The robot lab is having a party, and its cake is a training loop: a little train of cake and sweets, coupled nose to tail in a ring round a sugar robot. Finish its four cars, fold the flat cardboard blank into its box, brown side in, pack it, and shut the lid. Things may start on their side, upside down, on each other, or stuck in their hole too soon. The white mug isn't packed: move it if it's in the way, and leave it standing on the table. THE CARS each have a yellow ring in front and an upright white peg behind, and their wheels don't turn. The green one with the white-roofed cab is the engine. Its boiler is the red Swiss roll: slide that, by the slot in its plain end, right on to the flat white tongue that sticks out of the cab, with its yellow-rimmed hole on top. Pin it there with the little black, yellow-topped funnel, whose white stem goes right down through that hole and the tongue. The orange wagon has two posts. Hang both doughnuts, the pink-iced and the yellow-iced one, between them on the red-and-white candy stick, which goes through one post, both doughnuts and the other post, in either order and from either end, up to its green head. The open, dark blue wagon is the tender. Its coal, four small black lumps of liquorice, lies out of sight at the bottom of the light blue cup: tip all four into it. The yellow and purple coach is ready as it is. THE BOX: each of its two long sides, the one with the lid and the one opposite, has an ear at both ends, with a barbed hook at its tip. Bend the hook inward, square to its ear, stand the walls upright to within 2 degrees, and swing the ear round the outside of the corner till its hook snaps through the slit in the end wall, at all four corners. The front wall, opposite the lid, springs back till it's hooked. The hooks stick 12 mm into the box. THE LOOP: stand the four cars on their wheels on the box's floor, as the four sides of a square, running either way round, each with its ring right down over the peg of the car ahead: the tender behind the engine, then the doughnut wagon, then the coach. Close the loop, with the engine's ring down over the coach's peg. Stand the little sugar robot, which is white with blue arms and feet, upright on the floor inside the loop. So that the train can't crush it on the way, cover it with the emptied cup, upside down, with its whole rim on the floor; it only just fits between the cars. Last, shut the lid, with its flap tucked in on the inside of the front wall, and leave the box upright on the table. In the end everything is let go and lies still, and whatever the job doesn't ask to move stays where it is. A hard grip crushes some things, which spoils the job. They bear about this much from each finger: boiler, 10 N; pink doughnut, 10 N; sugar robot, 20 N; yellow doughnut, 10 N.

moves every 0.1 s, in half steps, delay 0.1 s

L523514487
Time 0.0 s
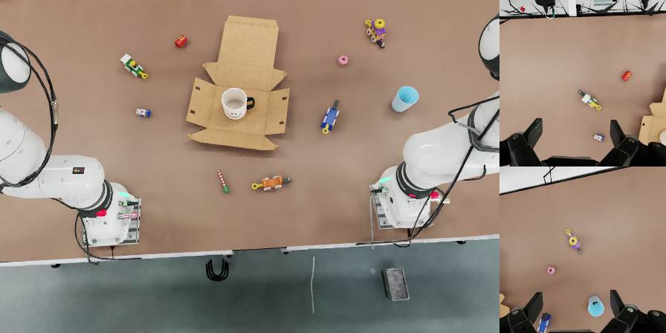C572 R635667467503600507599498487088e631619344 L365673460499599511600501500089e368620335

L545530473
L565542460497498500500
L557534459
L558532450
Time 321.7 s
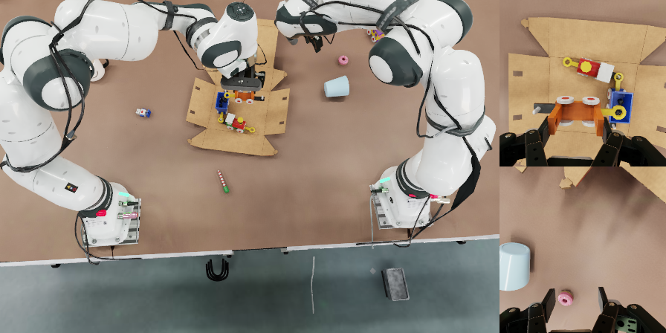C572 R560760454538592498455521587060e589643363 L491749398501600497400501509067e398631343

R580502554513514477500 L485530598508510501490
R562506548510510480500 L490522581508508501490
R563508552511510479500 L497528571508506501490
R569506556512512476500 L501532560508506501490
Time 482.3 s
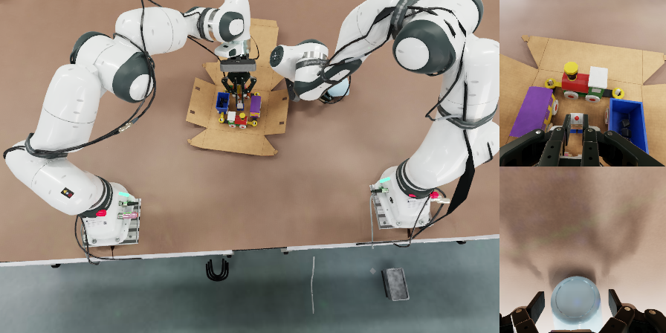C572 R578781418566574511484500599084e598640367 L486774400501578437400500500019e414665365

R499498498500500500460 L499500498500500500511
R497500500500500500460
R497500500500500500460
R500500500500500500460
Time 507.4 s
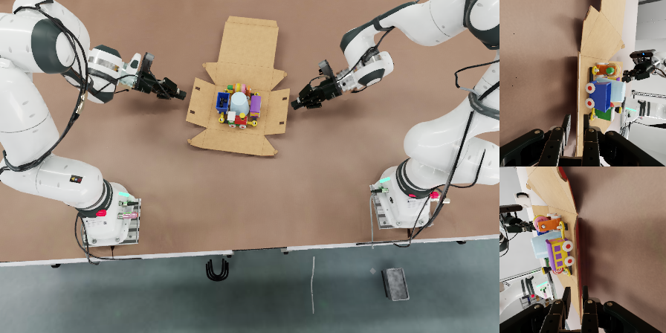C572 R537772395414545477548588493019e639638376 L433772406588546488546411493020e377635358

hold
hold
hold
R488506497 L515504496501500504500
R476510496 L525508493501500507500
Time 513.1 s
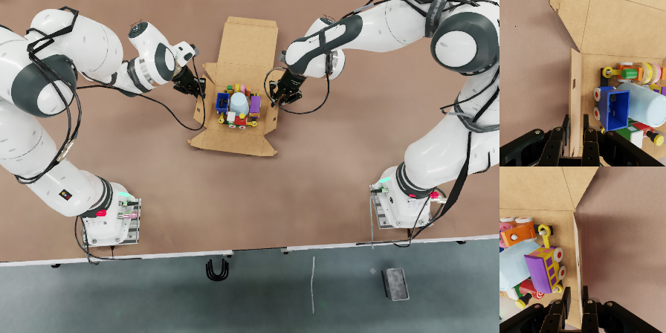C572 R520770394459586470591539487019e610629361 L450769404536593494592463487020e391624334

R479480506497500467487 L532490498506498531487
R476484508498500471500 L536490500506500524500
R479490509496498472500 L534494501504502522500
R482496509497500477500 L529496505503502520500
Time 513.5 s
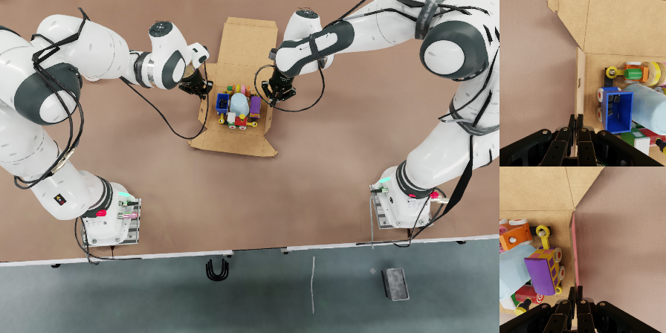C572 R517767394478592468597518486006e604630358 L452768402517599498598483487006e394623331

R479500512497500477494 L533496507503500520495
R477502513496500475514 L537498509504500525514
R479502512497500480500 L536500510503500520500
R477504513497500477500 L537504512506502524500
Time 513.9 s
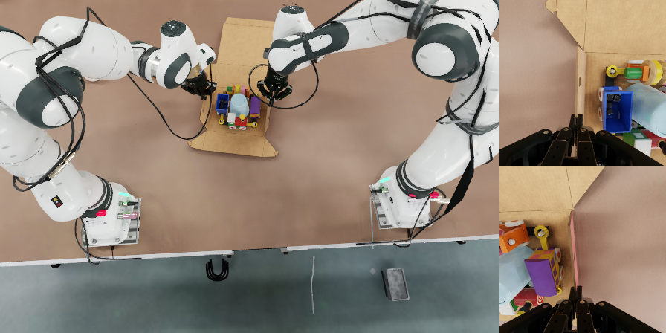C572 R515766394487593466599508486009e601632359 L453766401508600498599492487009e396623330

R483506513498498474492 L534506514507502525491
R490508513499498476486 L526508518506502524486
R488506514501500484486 L526508518505502516487
R487508513503500490500 L526510518505502509500
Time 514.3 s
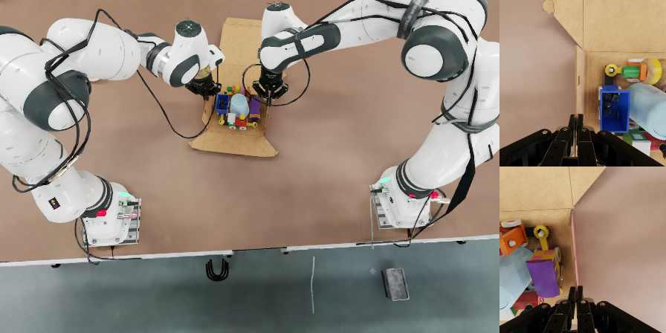C572 R514766394497593464599498486006e598635361 L455766400498600499599501487006e398624329

R490508513502500493500 L525510519505500506500
R493508513502500493500 L523510517505500506500
R494508512504500495494 L523510517505500506494
R494506512504500495514 L521508517506502505514
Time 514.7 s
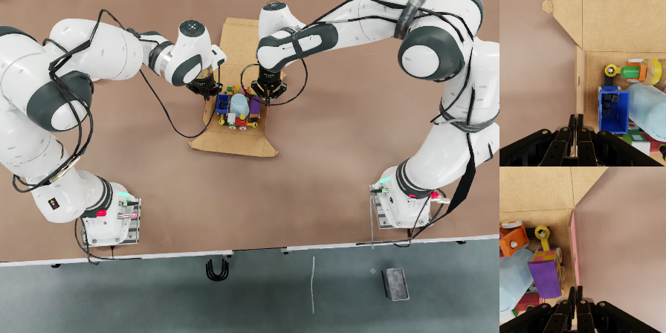C572 R513766394498593464599497486005e596636361 L455766400497600498599503487006e399625329

R497504510 L517508515505502504500
R499504508 L509500511e511508507
R502504503500500500492 L506500511504502502493
R506500498500500500486 L499500506503500500486
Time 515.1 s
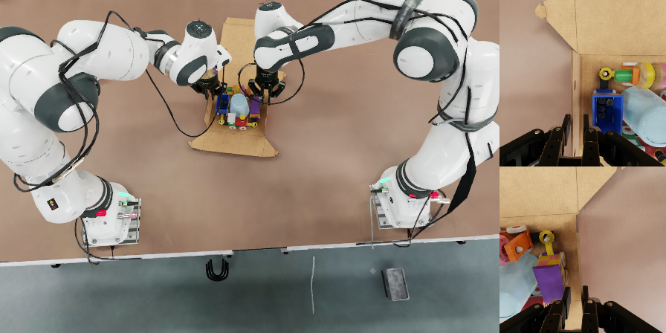C572 R511767396500594465599495486019e595638362 L459766402495600500599505486020e402626330

R508498497500498500486 L494498502500500500487
R505496496 L496498501
R504496495 L494498499
R504494495 L494498499
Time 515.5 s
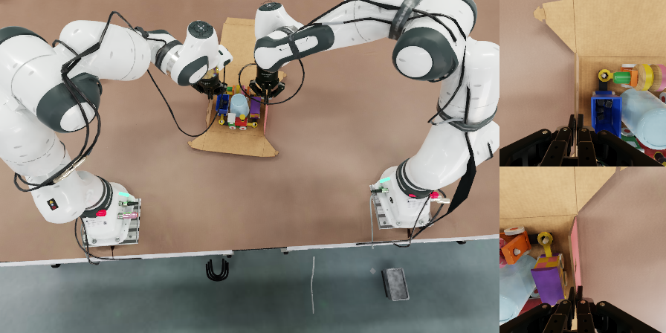C572 R512768396500594465599494486005e595638363 L459767402495600501599505486006e402626330

R504494495 L494498499
R504494495 L494498499
R504496495 L494498499
R504494495 L494498499
R504494495 L494498499
R504494495 L496498498
R502496496 L498498497
R503496498 L499498496
L499498496
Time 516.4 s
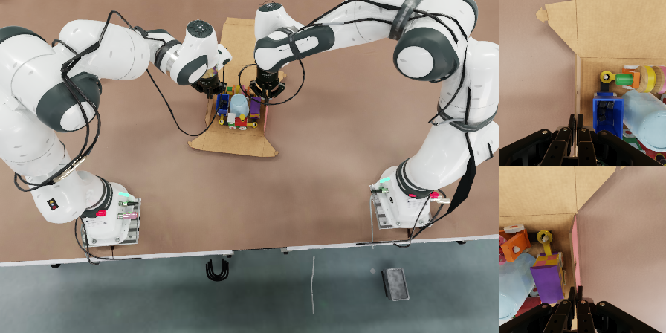C572 R512767395501594465599494487005e595638362 L458767403495600501599505487006e402626330

L499498496
L499498496
L499498496
L499498496
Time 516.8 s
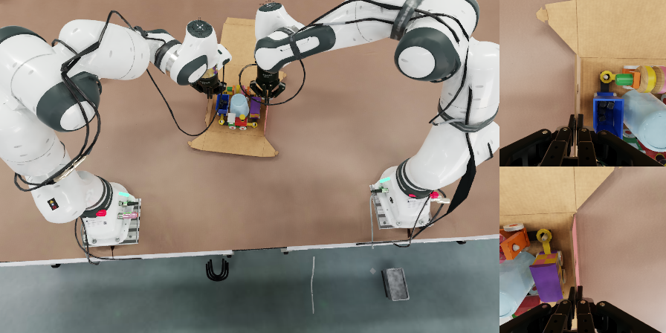C572 R512767395501594465599495487005e595637362 L458767403495600501599505487006e402626330

L499498496
L499498496
L500498497
hold
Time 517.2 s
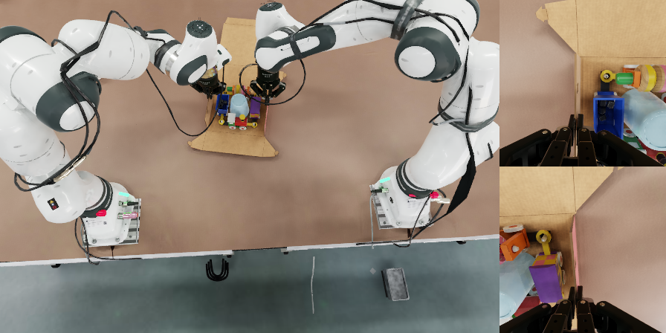C572 R513767396501594465599495487005e595637362 L458767402495600500599505486006e402626330

hold
hold
hold
R497502500500502500490 L503498500502500499514
L503498500502500499512
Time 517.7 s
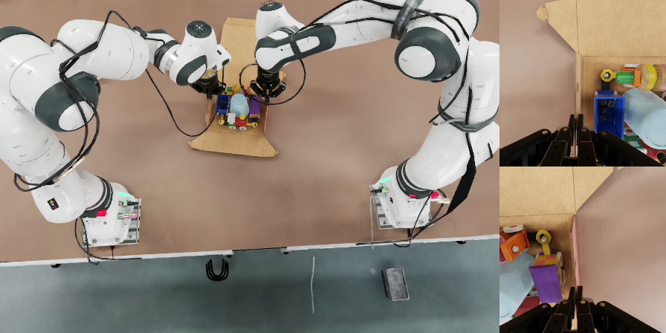C572 R513767396501594465599495487005e595637362 L458766402495600500599505486007e402626330

L503498500500500500511
hold
L494502502
L494502502
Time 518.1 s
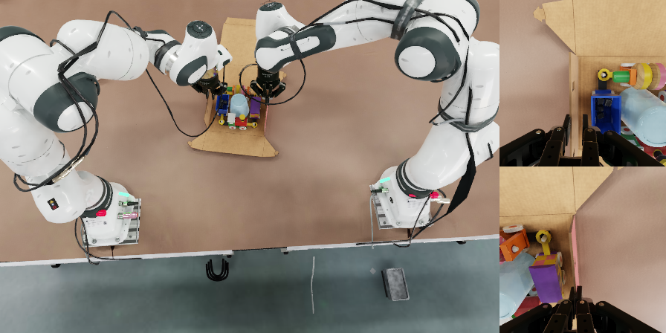C572 R513767396500594465599495487004e595637362 L459766402495600501599505486018e402626330

L494502502
L494502502
L496502501
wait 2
L497472500
L499442498
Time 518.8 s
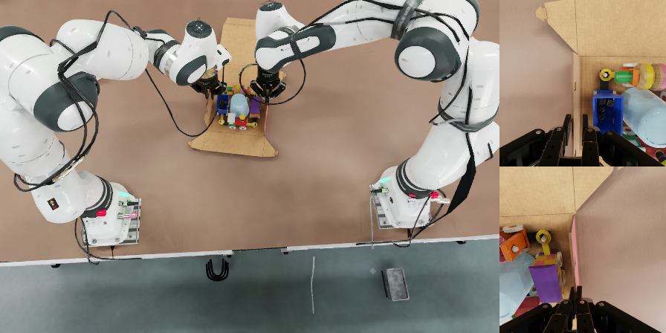C572 R513767396500594465599495487004e595637362 L458766402495600500599505486018e401626330

L500424497
L485414484507506502500
L471416469511512504500
L464432457512514506500
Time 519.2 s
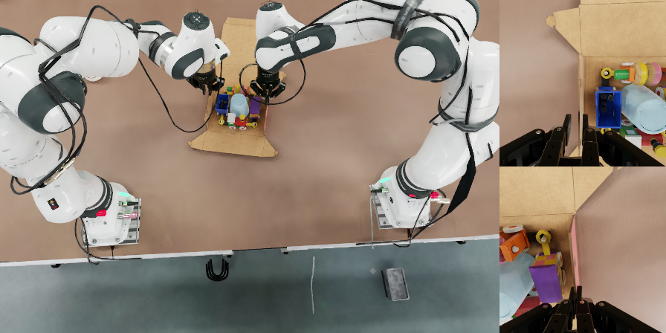C572 R513767396500594465599495486004e595637362 L457759402494600501599506485018e397623328

L471450439515524509500
L479462430517532512500
L491474426521538514500
L500482424522542516500
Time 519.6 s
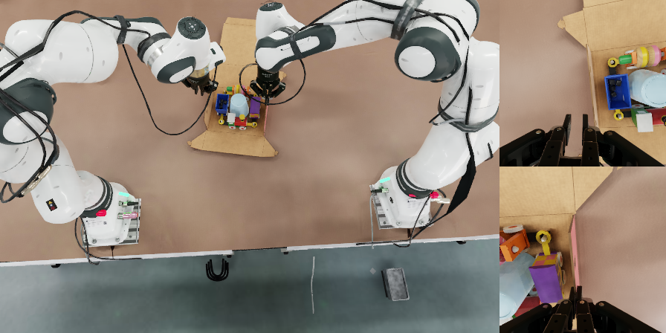C572 R512767396500594465599495486004e595637362 L451750396488599511595515472018e387618320

L506490427524544514500
L510494429524544514500
L513500432524544514500
L516504432524544514500
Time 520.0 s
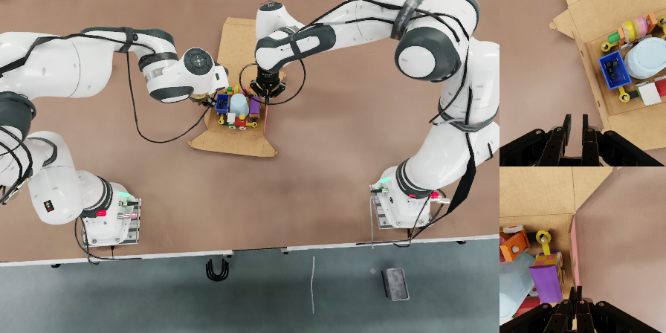C572 R512767396500594465599495486004e595637362 L450749387482595526584529453018e382616315

L517508434524544514500
L518510435524544514500
L518512435524544514500
L515514435524544514500
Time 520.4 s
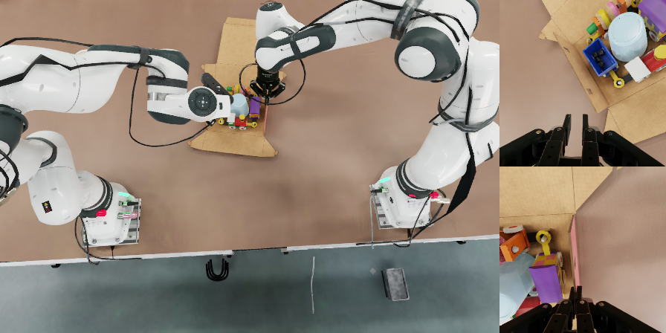C572 R512767396500594465599495486004e595637362 L451751378481589542567543440018e381616312

L515516435524544514500
L514518436522544516500
L515522435523544517500
L515526435523544517500
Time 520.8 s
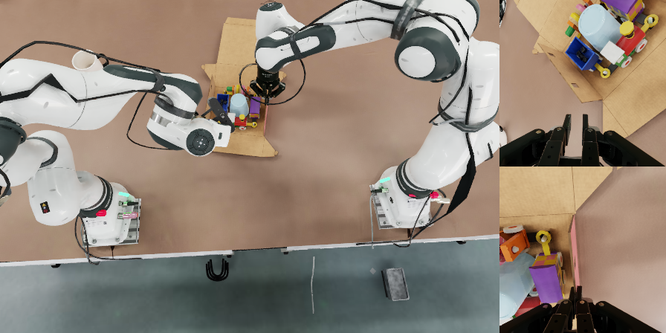C572 R512767396500594465599495486004e595637362 L452754369485581557548556433018e382616310

L518536435523544517500
L520544434523544517500
L521556436523544517500
L521564436523544520500
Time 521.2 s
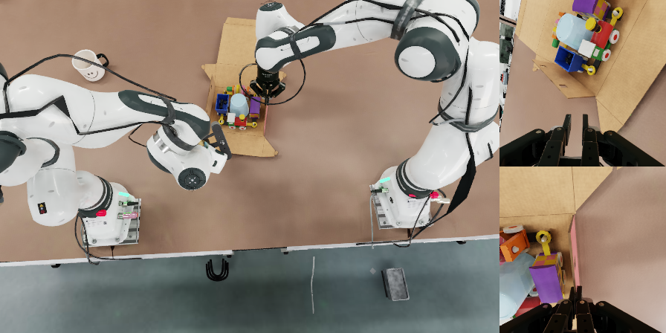C572 R512767396500594465599495486004e595637362 L453757361493571570526569432018e385616307

L521572436522542518500
L520574441519538518500
L519570450517532515500
L516554465510520510500
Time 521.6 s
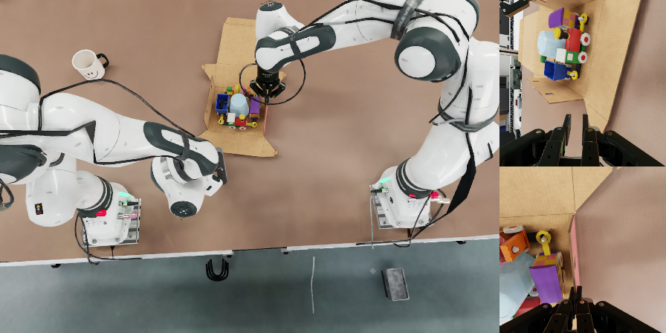C572 R512767396500594466599495486004e595637362 L455765353503562578505578438018e395619306

L518548474506514505500
L521542478502510503500
L521540481502508503500
L518538481502508503500
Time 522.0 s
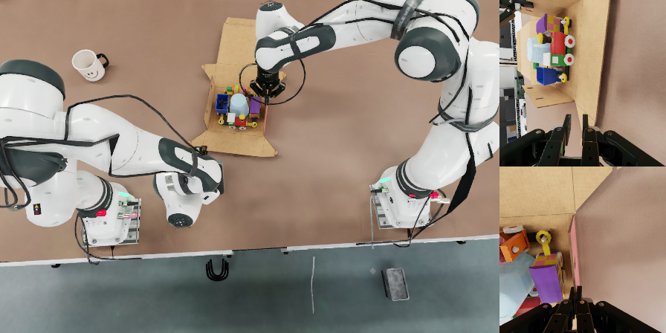C572 R512767396500594466599495485004e595637362 L455770351506559580498580441018e402622306

L518538481504508502500
L517538479503508500500
L516538478503506500500
L516538478501506502500
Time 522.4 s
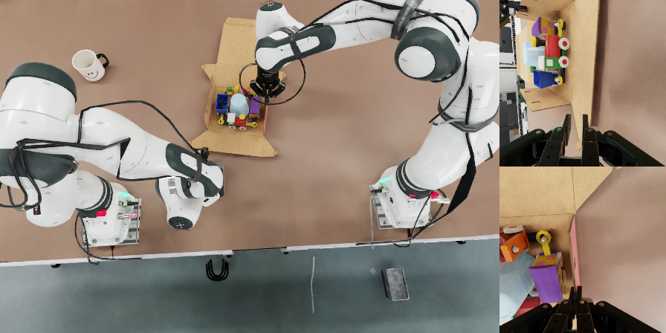C572 R512767396500594466599495485004e595637362 L455773350508558581495581442018e406624306

L515532481
L515526483
L513522485
L513518485
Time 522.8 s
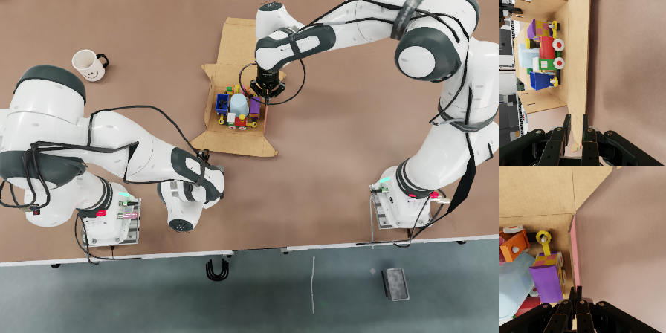C572 R512767396500594466599495485004e595637362 L456775349508558581493582443018e409625306

L510516487
L507512489
L502508496
hold
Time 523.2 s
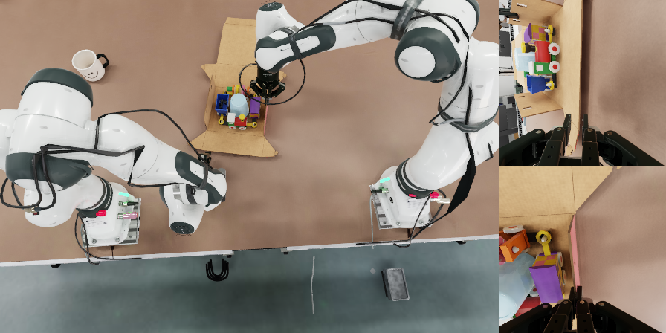C572 R512767396500594466599495485004e595637362 L457777347509558581493582443018e412627305

hold
L498496501
L498494501
L498494501
L498494501
L498494501
L498494501
L498494501
L498494501
L499502511
L499510518
L499518528
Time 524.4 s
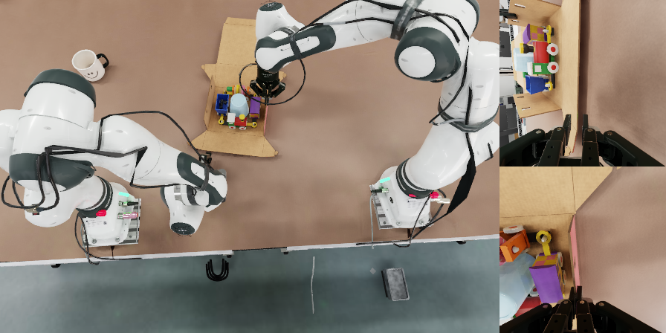C572 R512767396500594466599495485004e595637362 L458778348510557581493582443018e413627305

L497526532
L495528532
L495532526
L497530522
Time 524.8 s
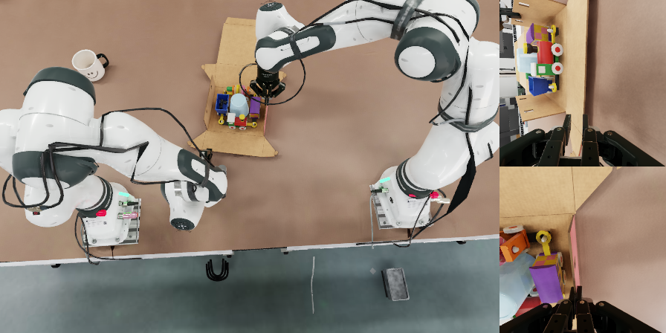C572 R512767396500594466599495485004e595637362 L458778352511556582493583444018e413627307

L499528518
L501526517
L502526516
L502524516491500502500
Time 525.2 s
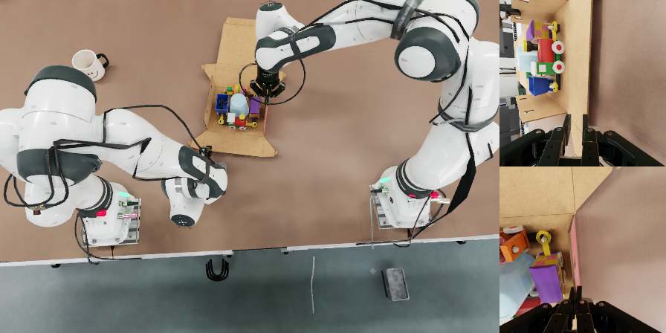C572 R512767396500594466599495485004e595637362 L458778355510556582493583445018e413628308

L501522514487500503500
L500518513482498503500
L499512511481498505500
L500504513481500505500
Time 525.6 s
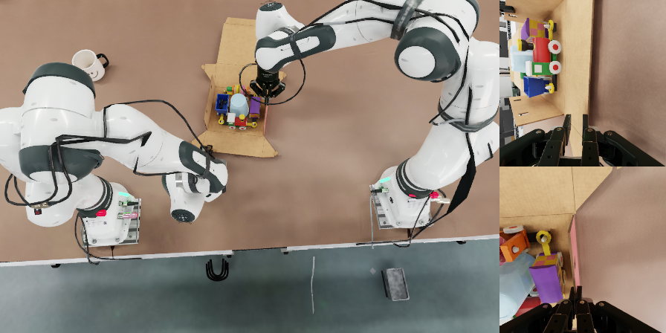C572 R512767396500594466599495485004e595637362 L458780355510560579494580441018e413628309

L499496516479502506500
L499494516478502504500
L498494514476502506500
L497492512475502504500
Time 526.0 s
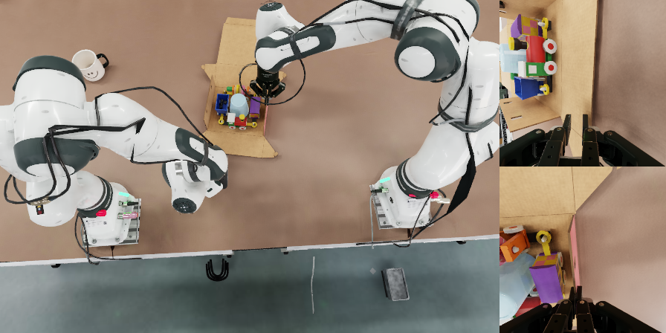C572 R512767396500594466599495485004e595637362 L459780357509567574493574433018e410626312

L496494511474502505500
L495492509474502505500
L493492508472502506500
L493492508471500505500
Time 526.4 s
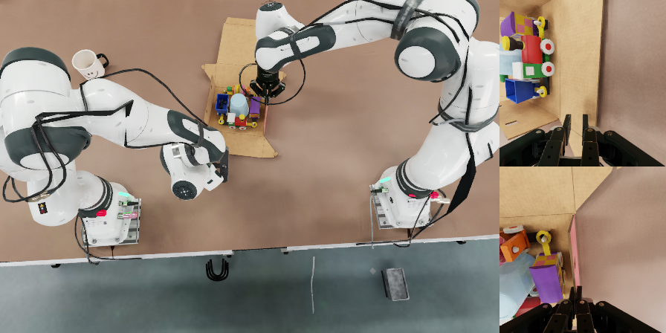C572 R512767396500594466599495485004e595637362 L459780359509575565491566425018e405624315

L492492506469500506500
L493490508468498505500
L496490508468498505500
L498490507477498503500
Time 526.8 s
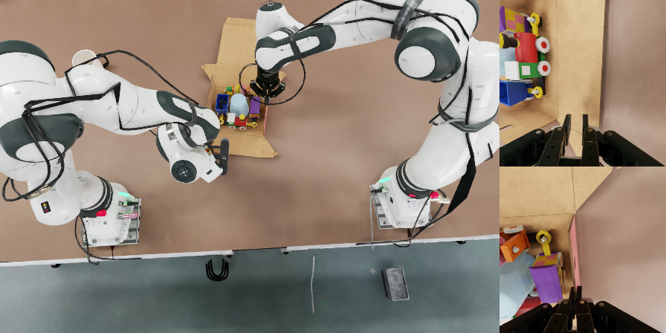C572 R512767396500594466599495485004e595637362 L459779360507584554489554417018e401622317

L498494504486498501500
L500498500493500501500
L501500494
L501500494
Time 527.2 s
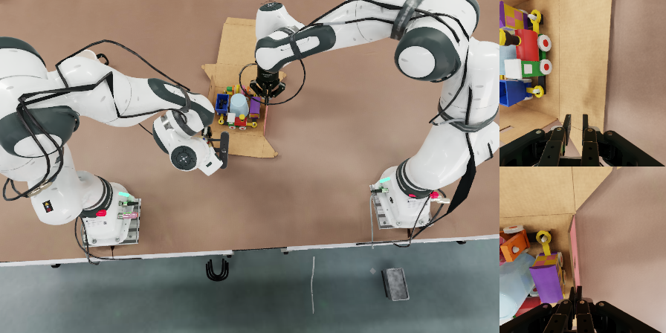C572 R512767396500594466599495485004e595637362 L459778361507587548489549413018e399621318

L501500494
L499500496
hold
hold
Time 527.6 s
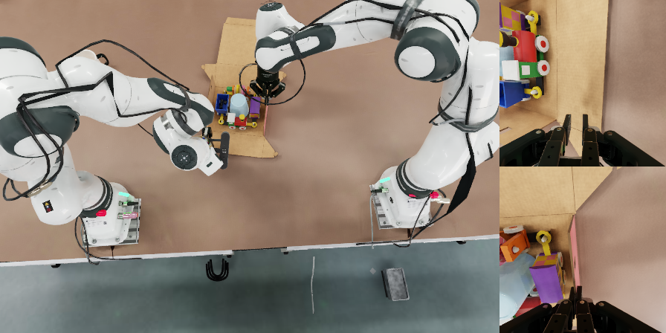C572 R512767396500594466599495485004e595637362 L459778360506588547489547413018e399621318

hold
hold
L497500492510498500500
L496498485520500497500
L496498478530500497500
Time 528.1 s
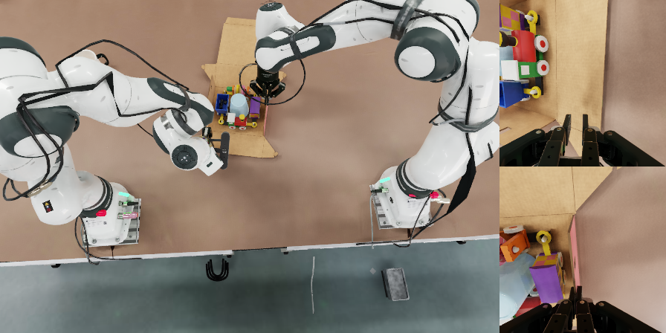C572 R512767396500594466599495485004e595637362 L458778360506588547489548413018e399621318

L500496470536502495500
L504494466539502492500
L505494468539502492500
L506496472539504492500
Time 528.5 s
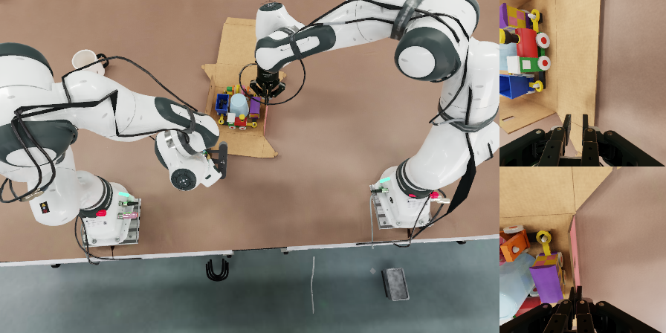C572 R512767396500594466599495485004e595637362 L457777356505579560490561421018e400621314

L508500474539504492500
L509508475538504491500
L509516473538504491500
L511528479529504492500
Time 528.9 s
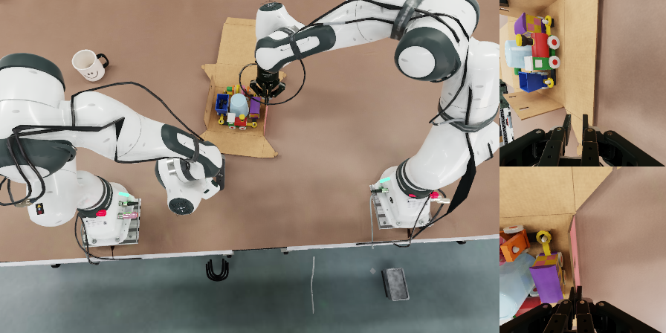C572 R512767396500594466599495485004e595637362 L456775353507566574491575434018e404622309

L515538486521504494500
L519544495512502496500
L524544504506502495500
L526534505505502494500
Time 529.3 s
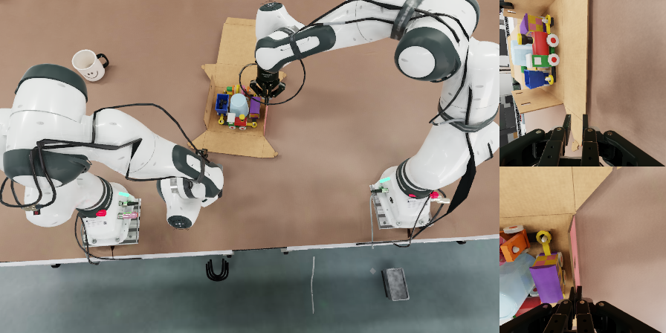C572 R512767396500594466599495485004e595637362 L454777351508559580491580441018e410626307

L527526502504504492500
L525518506504504492500
L526514510504504492500
L525512513502504493500
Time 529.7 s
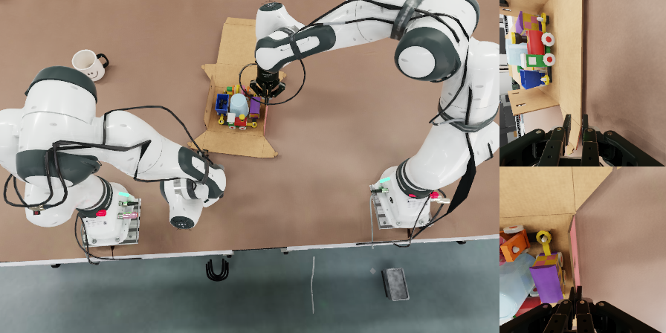C572 R512767396500594466599495485004e595637362 L454780351507559580491581442018e413628307

L525514516502504493500
L525514516502506493500
L524516514502506493500
L524516514501504494500
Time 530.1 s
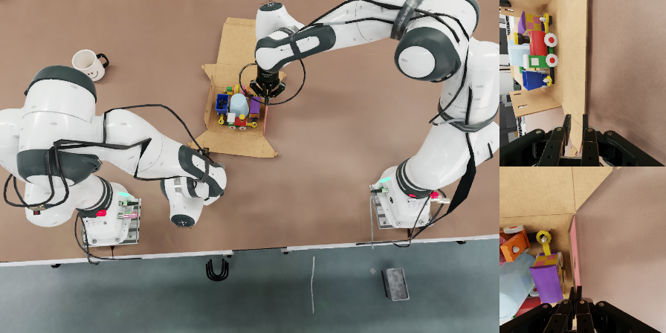C572 R512767396500594466599495485004e595637362 L455780353507558581492581442018e413628308

L522518516501504494500
L522518516501504494500
L522518516501504494500
L521520511501504494500
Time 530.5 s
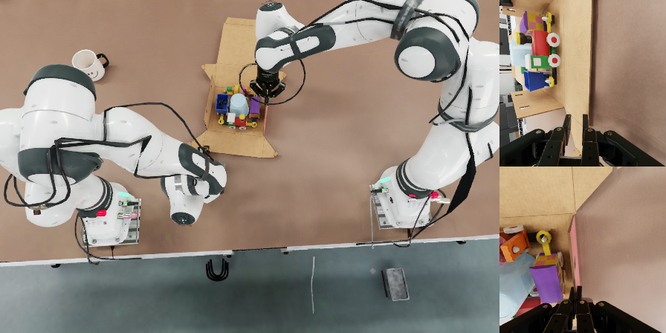C572 R512767396500594466599495485004e595637362 L455779355507558581492582443018e413628308

L523520507501504494500
L522520503499504496500
L522520503499504496500
L522520503499504496500
L521520501499504496500
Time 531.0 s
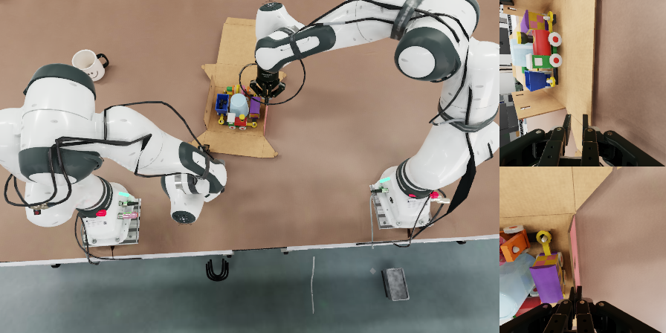C572 R512767396500594466599495485004e595637362 L455779356507557582492582443018e413628308

L517520502
L510518500
L506512498
L503504498
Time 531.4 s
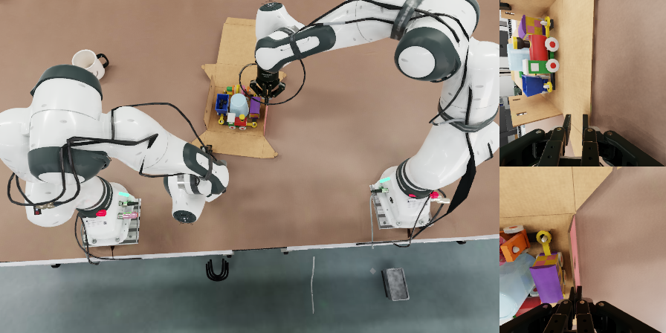C572 R512767396500594466599495485004e595637362 L458782356509557581492582443018e416629309

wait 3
L499496496
L498490491
L499490486
L498490478
L496490472
L495490468
L492490471
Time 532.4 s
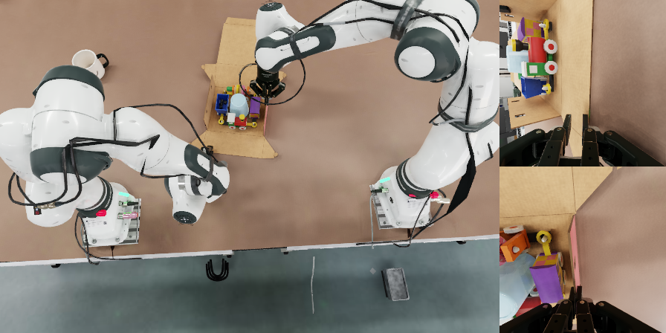C572 R512767396500594466599495485004e595637362 L458782355510558581492582443018e416630309

L490492475
L485492481
L483496488
L483498491
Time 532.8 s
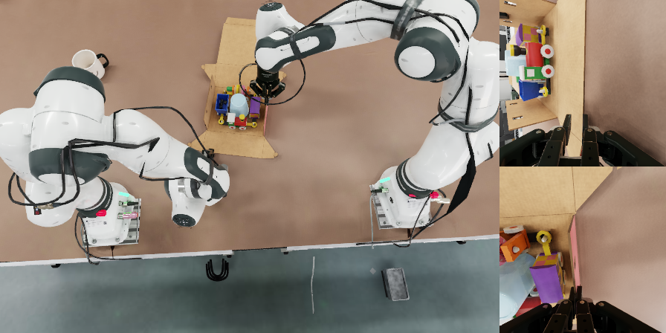C572 R512767396500594466599495485004e595637362 L459782353512558580492581442018e416630309

L484498492
L484498492
L484498492
L484498492
L484498492
L484498492
L488498494
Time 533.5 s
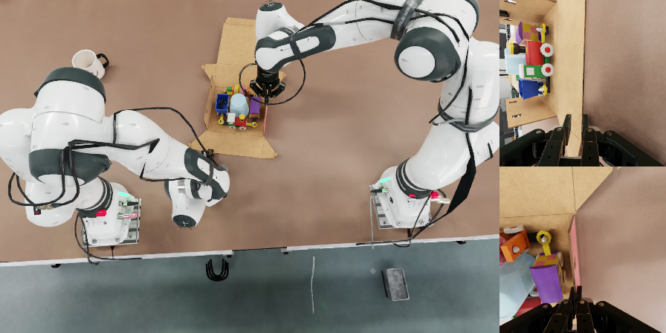C572 R512767396500594466599495485004e595637362 L459783352511558580493581442018e417630308

L490498497
L492498499
L494498502
L494498502
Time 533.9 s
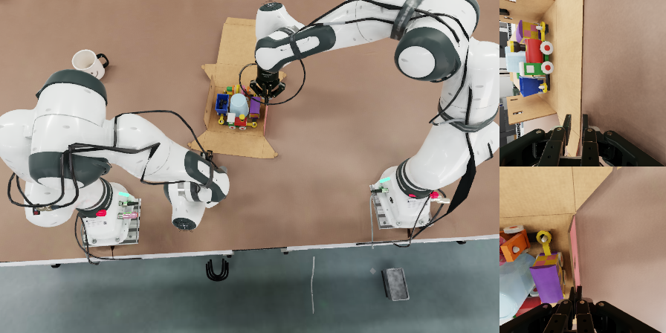C572 R512767396500594466599495485004e595637362 L458782351510558581493582443018e417630307

L497498502
L497498502
L497498502
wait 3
L499494496500500500511
L497488490500500500511
R501500502497498500496 L497480490497500500510
